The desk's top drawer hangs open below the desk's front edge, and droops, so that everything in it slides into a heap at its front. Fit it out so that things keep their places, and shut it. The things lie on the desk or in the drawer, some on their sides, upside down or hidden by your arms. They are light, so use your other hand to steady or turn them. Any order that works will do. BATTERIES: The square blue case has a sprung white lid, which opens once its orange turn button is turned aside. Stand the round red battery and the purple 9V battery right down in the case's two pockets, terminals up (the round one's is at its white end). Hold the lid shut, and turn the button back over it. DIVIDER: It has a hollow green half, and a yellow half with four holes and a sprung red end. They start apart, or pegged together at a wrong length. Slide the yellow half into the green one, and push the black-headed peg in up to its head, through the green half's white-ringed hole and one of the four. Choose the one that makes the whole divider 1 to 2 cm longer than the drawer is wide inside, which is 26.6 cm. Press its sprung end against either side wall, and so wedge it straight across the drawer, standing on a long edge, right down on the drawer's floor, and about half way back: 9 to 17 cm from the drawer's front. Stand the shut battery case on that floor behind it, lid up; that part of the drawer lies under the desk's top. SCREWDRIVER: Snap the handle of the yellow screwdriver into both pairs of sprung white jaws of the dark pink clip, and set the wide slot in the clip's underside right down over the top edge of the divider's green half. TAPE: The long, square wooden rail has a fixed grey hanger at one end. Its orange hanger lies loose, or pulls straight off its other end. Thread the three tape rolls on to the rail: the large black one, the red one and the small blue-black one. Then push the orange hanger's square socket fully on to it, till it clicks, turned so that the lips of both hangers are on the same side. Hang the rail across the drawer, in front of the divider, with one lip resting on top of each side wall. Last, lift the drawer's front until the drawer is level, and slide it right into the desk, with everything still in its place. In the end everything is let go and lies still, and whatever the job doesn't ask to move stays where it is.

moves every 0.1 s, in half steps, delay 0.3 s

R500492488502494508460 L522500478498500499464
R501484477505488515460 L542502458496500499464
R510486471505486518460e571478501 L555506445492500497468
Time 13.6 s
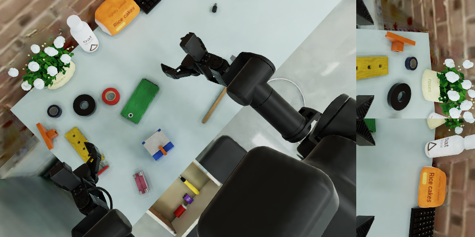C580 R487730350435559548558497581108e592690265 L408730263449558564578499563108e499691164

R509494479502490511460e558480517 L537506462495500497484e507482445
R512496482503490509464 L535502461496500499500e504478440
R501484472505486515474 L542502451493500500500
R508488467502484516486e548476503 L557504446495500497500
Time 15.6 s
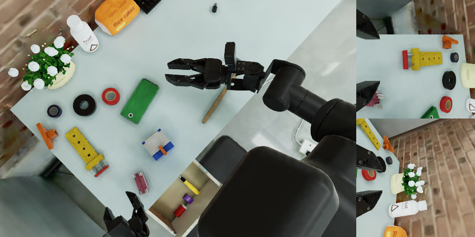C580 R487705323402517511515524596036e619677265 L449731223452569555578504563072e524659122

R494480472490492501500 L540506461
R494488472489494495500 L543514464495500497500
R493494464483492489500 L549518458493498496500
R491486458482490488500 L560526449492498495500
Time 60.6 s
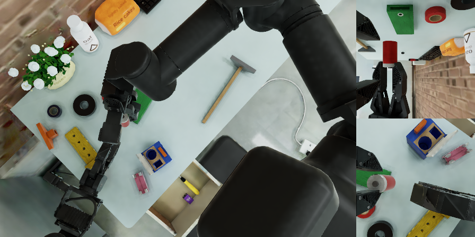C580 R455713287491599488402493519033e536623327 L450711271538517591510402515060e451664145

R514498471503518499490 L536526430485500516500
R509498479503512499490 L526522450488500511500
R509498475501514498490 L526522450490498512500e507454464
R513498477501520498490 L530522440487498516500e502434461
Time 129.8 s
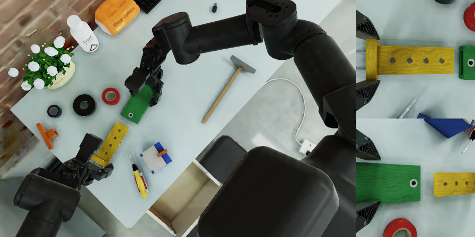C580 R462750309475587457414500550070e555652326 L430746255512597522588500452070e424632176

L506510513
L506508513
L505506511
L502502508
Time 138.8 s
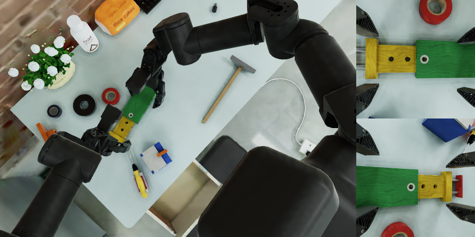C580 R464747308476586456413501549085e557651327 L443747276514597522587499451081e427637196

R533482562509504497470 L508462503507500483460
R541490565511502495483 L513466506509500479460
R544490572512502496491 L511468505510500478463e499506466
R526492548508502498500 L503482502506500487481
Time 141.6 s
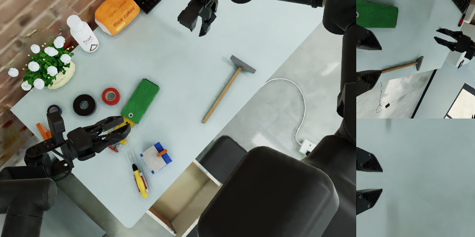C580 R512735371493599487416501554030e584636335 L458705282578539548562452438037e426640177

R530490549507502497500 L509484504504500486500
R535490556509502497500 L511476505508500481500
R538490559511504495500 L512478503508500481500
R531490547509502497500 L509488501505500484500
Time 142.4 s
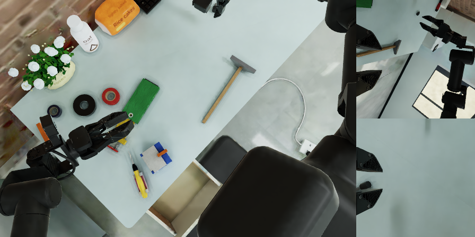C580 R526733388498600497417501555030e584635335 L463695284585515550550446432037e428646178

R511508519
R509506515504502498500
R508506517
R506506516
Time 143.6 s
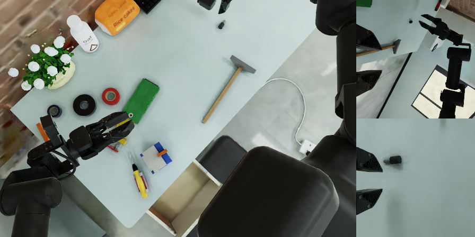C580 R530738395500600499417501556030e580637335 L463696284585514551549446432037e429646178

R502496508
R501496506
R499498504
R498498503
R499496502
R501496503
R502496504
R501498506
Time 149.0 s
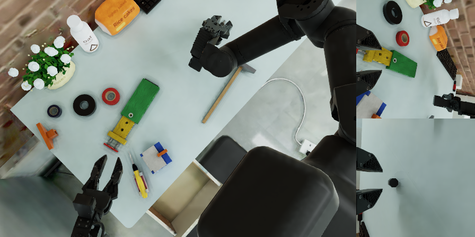C580 R537741384538567564414499551030e577648331 L446718257517547587598500481037e440634136

R502520501
R499522497
R497514498
R497512501
R497514501
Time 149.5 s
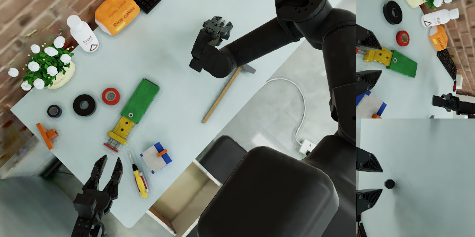C580 R538743384538567564414500551030e576649330 L446718257517547587598500481037e440634136

R498514499
R497514498
R496512499
R496508499499502502469
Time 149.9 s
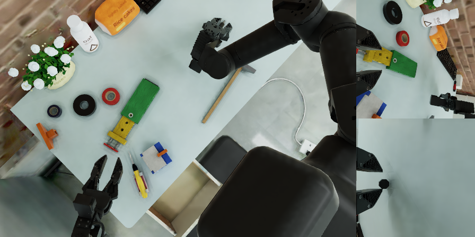C580 R538746384538567564414500551030e575651330 L446718257516547587598500481037e440634136

R498504499497502501469
R497500501499500502479
R497500501500498500484
R498500499500500500484
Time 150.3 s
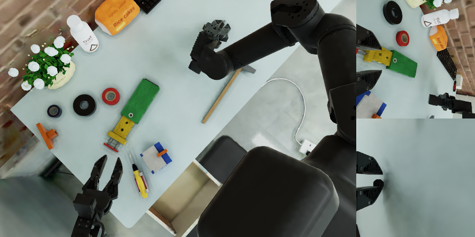C580 R538748384539567563415500552019e574652329 L446718257516547587598500481037e440634136

R498500499500500500484
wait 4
R498470499
R498440499
R478440486493500507490
R460454466486500510490
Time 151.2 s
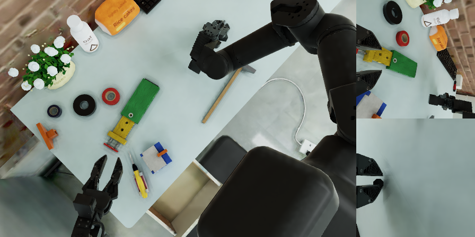C580 R538747383539567563415500552016e575651329 L446718257516547587598500481037e440634136

R460470466487498508490
R457482464486498510490
R454492453481500511490
R445492449480500513490
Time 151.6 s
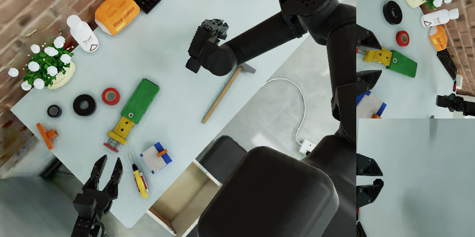C580 R533738379536572559414500552016e577645332 L446718257516547587598500481037e440634136

R464492471489500509490
R462492468489498509490
R454494453482500510490
R441494447480498513490
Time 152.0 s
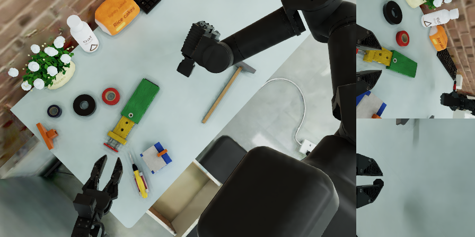C580 R525736370531581550414500552016e577643333 L446718257516547587598500481037e440634136

R459494468489498509490
R463494466487500508490
R455496451482500510490
R440492446481498514490
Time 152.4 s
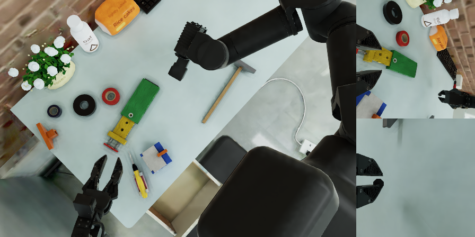C580 R517735362525588541414500551016e576643333 L446718257516547587598500481037e440634136

R463494466489498509490
R465496465487498508490
R454496453481500511490
R443492445480498513490
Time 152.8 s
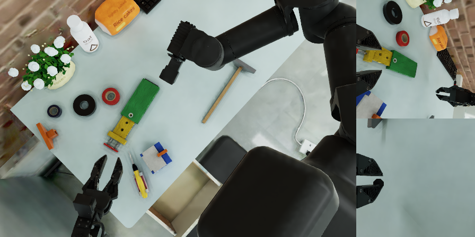C580 R509735353519593531414500551016e574644333 L446718257516547587598500481037e440634136

R463494466487498508490
R464496464487498508490
R454496453483500511490
R444494447481500514490
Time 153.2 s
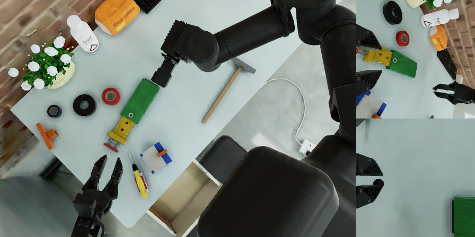C580 R501734345513597520414501551016e572645332 L446718257516547587598500481037e440634136

R464496467487500508490
R465494465487500508490
R454494453483500511490
R445494445480498513490
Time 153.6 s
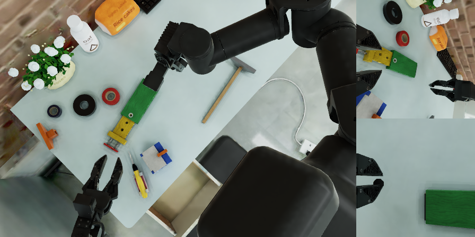C580 R492734336506599510414500551016e570647331 L446718257516547587598500481037e440634136

R464496467487498508490
R466494468487500508490
R456494454483500511490
R444492447480498513490
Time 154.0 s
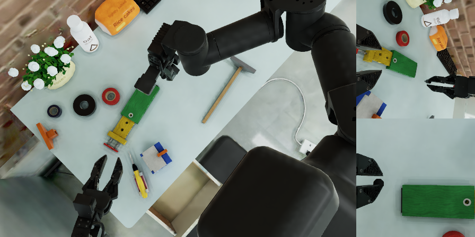C580 R484733327499600499414500550016e567649330 L446718257516547587598500481037e440634136

R465496465487500508490
R466496468487500508490
R456494454482500510490
R444492447480500513490
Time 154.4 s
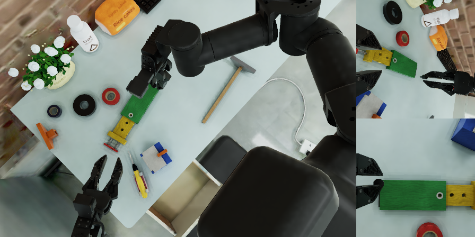C580 R476732319493599487413500550017e564651328 L446718257516547587598500481037e440634136

R464494467487500508490
R467496466488500507490
R456494457483500511490
R454494450482498512490
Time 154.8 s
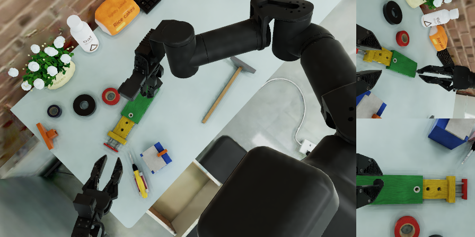C580 R468731310486596477413500550017e561654326 L446718257516547587598500481037e440634136

R465496465487500508490
R475508476489500505490
R480516482492500504490
R487520487
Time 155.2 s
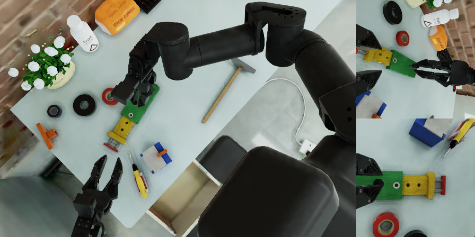C580 R460731302481592467413499550017e558657324 L446718257516547587598500481037e440634136

R488516485496500502490
R491512489
R492510490496500502490
R491510492
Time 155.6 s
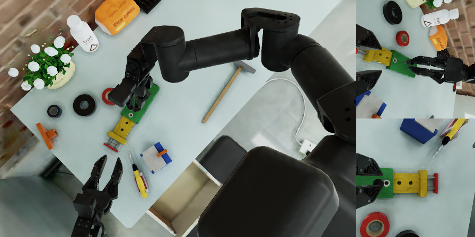C580 R457734299478590463413499550017e556659322 L446718257516547587598500481037e440634136

R491510492496500502490
R491508492
R494506494496500502490
R497500498e502510494
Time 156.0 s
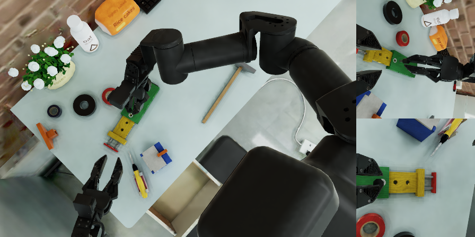C580 R455736297477589461413499550017e555661320 L446718257516547587598500481037e440634136

hold
R497498498
hold
hold
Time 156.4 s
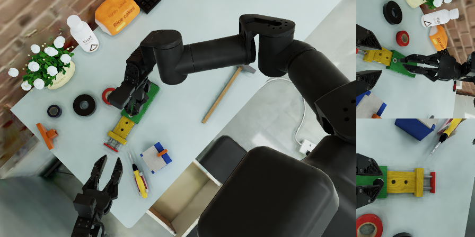C580 R455737297477589460413500550016e555662319 L446718257516547587598500481037e440634136

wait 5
R499502497
R501506496
R499504497
hold
hold
hold
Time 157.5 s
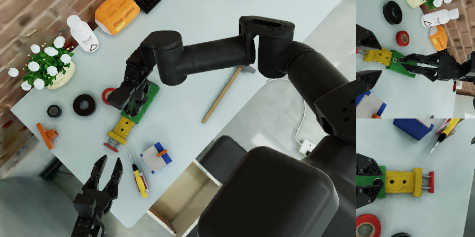C580 R454738296476588460413499550017e555663319 L446718257516547587598500481037e440634136

R500502500501500498506
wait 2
R502502501503500499500
R502506501
R501510498
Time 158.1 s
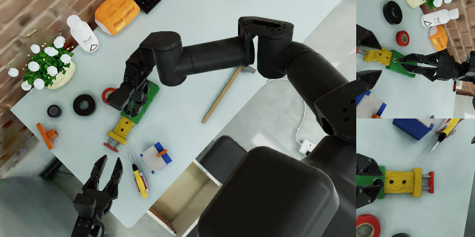C580 R454738296477589460413500549017e554663318 L446718257516547587598500481037e440634136

R501512498
R501514498
R501510498
R501506498
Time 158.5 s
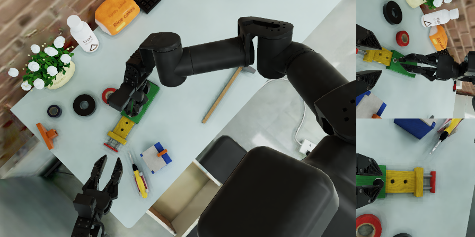C580 R454739296477589461413499550017e554663318 L446718257516547587598500481037e440634136

R503506499
R503506499
R503504499
R502504501
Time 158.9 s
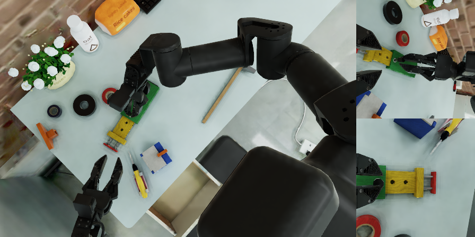C580 R454740296477589461413499549017e554663318 L446718257516547587598500481037e440634136

R502504501
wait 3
R500506500500500500490
R500510500
R500512500500500500504
R500512500
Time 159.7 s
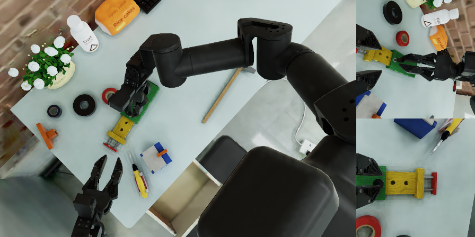C580 R454741296477589461413499549017e554663318 L446718257516547587598500481037e440634136

R502512501501500498490
R503512499
R501510498498500499504
R501508498
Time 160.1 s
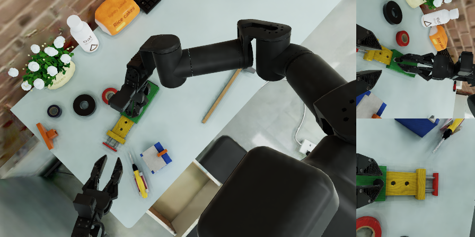C580 R454743296477589461413499549017e554664317 L446718257516547587598500481037e440634136

R503506499500500500490
hold
R501502498500500500504
hold
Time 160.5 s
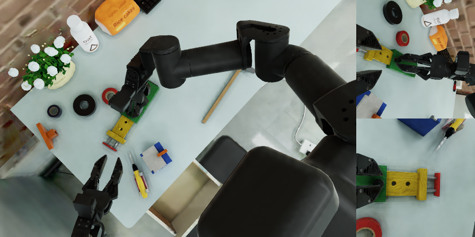C580 R454744296477589461413499549017e553664317 L446718257516547587598500481037e440634136

R501500498498500499490
R503502499498500499507
R503502499
R503502499500500500519
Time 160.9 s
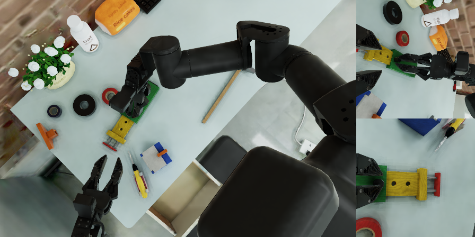C580 R454745296477589461413499550017e553664317 L446718257516547587598500481037e440634136

R503502499500500500519
R504502498498500499515
R503502499500500500506
hold
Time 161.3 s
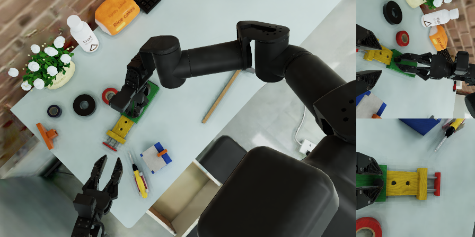C580 R454745296477589461413499550025e553664317 L446718257516547587598500481037e440634136

hold
hold
hold
hold
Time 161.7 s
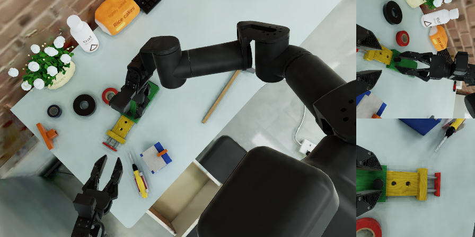C580 R454745296477589461413499550035e554664317 L446718257516547587598500481037e440634136

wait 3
R503474502
R504450505
R509462530499502502540
R516488551498502503540
R526508558496504502540
R516506534497504501525
R511504527499502502514
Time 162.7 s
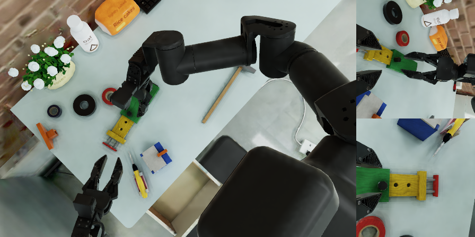C580 R457740299477589460413500550053e556663319 L446718257516547587598500481037e440634136

R508502524499500502506
R512506529
R507502522497502501500
R505500518
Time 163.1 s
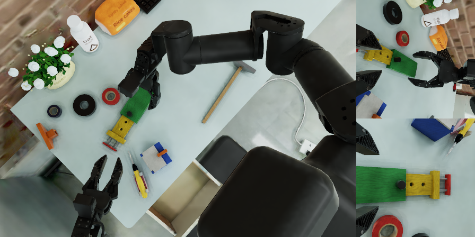C580 R461742306476588459414500551087e560662321 L446718257516547587598500481037e440634136

R503500517
R503500514
R503500514
R505500515499502502500
